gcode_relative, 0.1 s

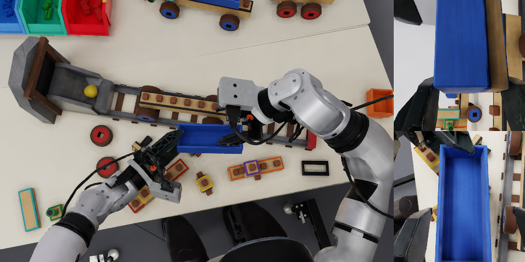R 286 -10 209, -3 69 -72, 96 -17 -21, 64. L 286 72 155, 54 -83 -14, -22 2 -98, 42. Camera 138 62 822, 23 -4 -97, -17 -98 0

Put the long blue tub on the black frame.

T2 G91 G1 X-0.3 Y-0.6 Z-0.2 A0.2 B0.0 C0.0 S0.0
